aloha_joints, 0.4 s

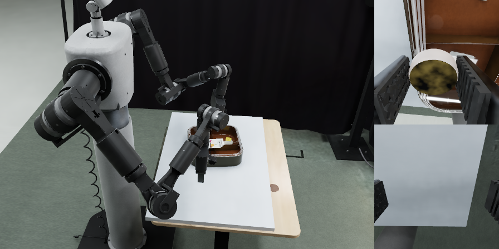R joints -50 75 51 -106 43 125 53, 413 -202 171, -1 0 -100, 1 -100 0, 80. L joints -111 -94 126 -104 -21 130 -57, 438 256 112, -17 -3 -98, 17 -99 0, 35. Camera 475 -1313 1159, -9 82 -56, 99 11 0
[-1.936, -1.649, 2.199, -1.821, -0.359, 2.261, -0.993, 0.44, -0.866, 1.315, 0.890, -1.841, 0.755, 2.176, 0.922, 1.00]

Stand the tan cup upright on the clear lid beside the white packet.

[-1.951, -1.701, 2.241, -1.717, -0.328, 2.188, -1.000, 0.28, -0.866, 1.315, 0.890, -1.841, 0.755, 2.176, 0.922, 1.00]
